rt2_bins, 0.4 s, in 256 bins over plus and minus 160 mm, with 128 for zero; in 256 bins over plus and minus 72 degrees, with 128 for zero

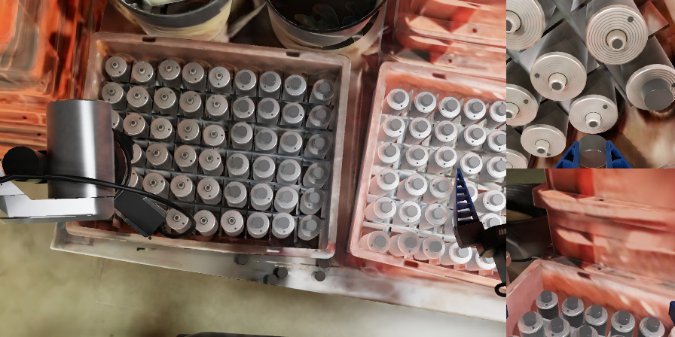R 339 -318 229, 93 25 -27, 27 -96 2, 101. L 319 226 120, 12 16 -98, -82 57 0, 14. Camera 180 -12 1020, 17 1 -98, 7 -100 0

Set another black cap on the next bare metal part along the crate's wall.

0 128 128 128 128 128 128 0 128 127 126 128 128 128 255
